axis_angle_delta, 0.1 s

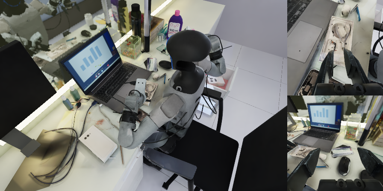R 164 -284 188, 88 36 -29, 36 -93 -5, 82. L 180 25 59, 19 -72 -67, -94 -34 10, 19. Camera -82 460 724, 31 -52 -80, -86 -52 0

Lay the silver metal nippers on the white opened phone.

right position: 0.0 0.0 0.0
left position: -1.3 -2.5 -1.0; rotation: 0.64 -0.34 -0.69 7.9; gripper: 1.9
